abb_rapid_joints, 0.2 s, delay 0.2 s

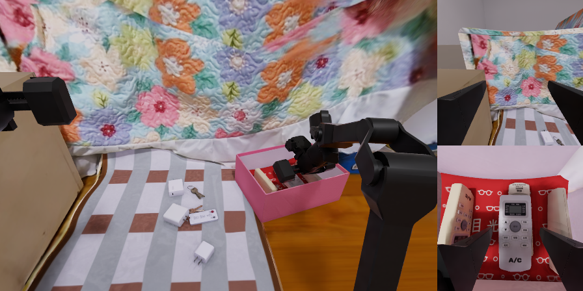R joints -9 110 77 -30 -13 -24, 455 -280 73, 47 16 -87, 32 -95 0, 68. L joints 5 37 62 -23 0 0, 246 271 445, 100 9 4, 9 -100 -1, 86. Camera -121 -22 569, 84 -2 -55, -3 -100 0
T_ROB_R: MoveAbsJ [-8.6,110.0,77.1,-30.4,-13.2,-24.4], vmax, fine, tool0;
T_ROB_R: g_MoveTo 67.7;
T_ROB_L: MoveAbsJ [5.1,37.1,62.4,-23.1,-0.2,0.3], vmax, fine, tool0;
T_ROB_L: g_MoveTo 86.0;

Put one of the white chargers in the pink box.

T_ROB_R: MoveAbsJ [-8.6,109.0,79.2,-33.5,-13.3,-24.4], vmax, fine, tool0;
T_ROB_R: g_MoveTo 75.1;
T_ROB_L: MoveAbsJ [5.3,38.0,62.7,-23.6,0.2,0.0], vmax, fine, tool0;
